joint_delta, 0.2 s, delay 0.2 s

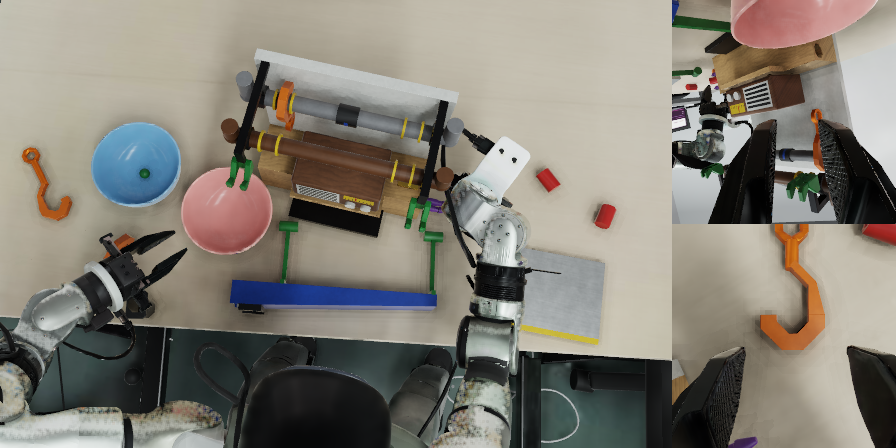R joints -57 -19 -4 27 83 59 -80, 390 -178 49, 44 -24 -87, -50 -87 -1, 56. L joints -23 124 -77 -17 104 50 27, 232 230 143, 68 -58 -45, 71 68 20, 24. Camera 77 -5 940, 26 3 -97, 13 -99 0

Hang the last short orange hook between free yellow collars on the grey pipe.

R492487536571440466608499 L500500500500500500500499
